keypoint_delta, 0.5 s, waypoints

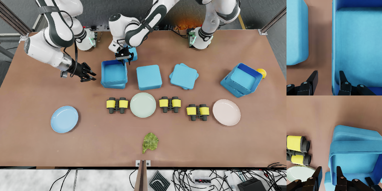R -341 727 392, 46 88 5, -12 0 99, 30. L -143 826 563, 3 99 -16, -99 1 -13, 42. Camera 936, -1 94 33, 100 1 0

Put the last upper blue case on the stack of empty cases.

R500500502499500504501500496 L495496493502498491493499489
